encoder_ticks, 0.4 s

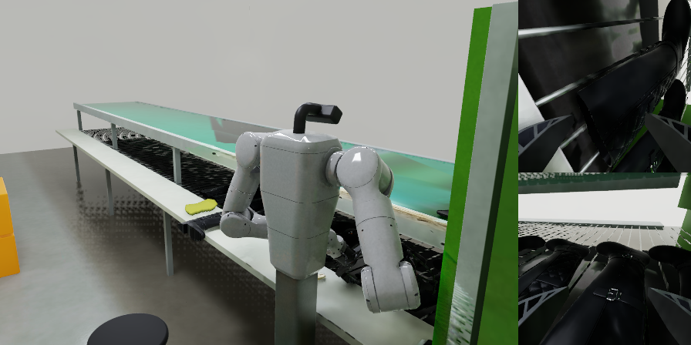R joints -127 -55 73 -109 23 -11 -19, 358 -206 95, 95 14 -27, 14 -99 -2, 89. L joints 96 -67 -44 -106 -102 -24 38, 359 -1 35, 66 -29 -69, 63 -29 72, 90. Camera -867 -767 785, 65 72 -25, 75 -67 0
606,1425,2882,804,2309,1921,1835,89,3140,1281,1549,840,883,1773,2482,90

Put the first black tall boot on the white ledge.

606,1425,2882,804,2309,1921,1835,89,3139,1276,1549,856,878,1778,2470,90
